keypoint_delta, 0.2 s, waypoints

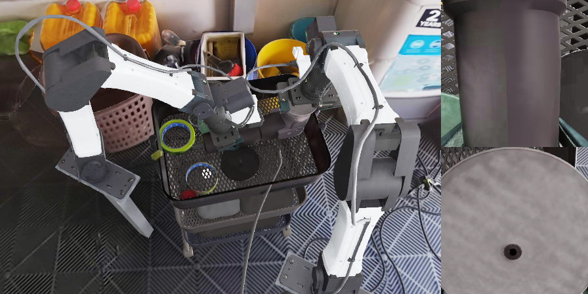R 193 753 468, -10 99 9, 99 8 14, 96. L 25 849 437, 31 95 9, 28 -1 -96, 61. Camera 885, 0 90 43, 100 0 0

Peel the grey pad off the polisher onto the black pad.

R504480499495495498485503499 L499501500501499504504499494
